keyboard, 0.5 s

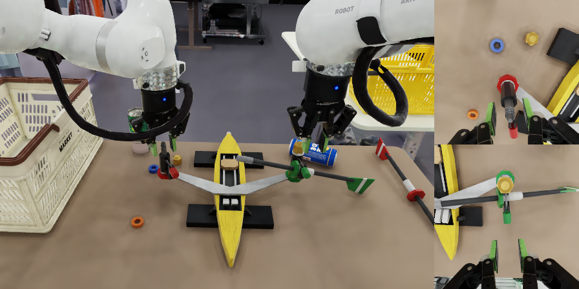R 211 390 579, 0 100 -1, 100 0 8, 33. L -125 461 665, 0 100 0, 89 0 45, 41. Camera 585, 1 56 83, 100 -2 0

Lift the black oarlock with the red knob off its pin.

R> x1 L> f17 s1 x1
